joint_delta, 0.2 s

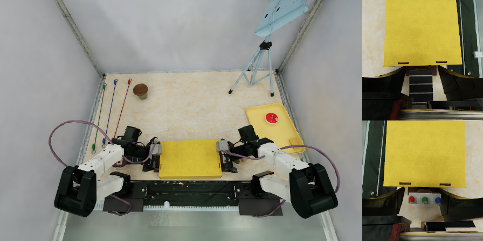R joints 17 63 22 -32 -50 -67, 133 -151 43, -4 79 -61, 100 3 -3, 89. L joints -15 63 23 -33 52 67, 140 153 50, -3 -81 -59, -100 1 3, 90. Camera -162 0 960, 50 4 -87, 1 -100 -4

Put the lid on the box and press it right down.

R511500504531489507501 L504514491537506512501
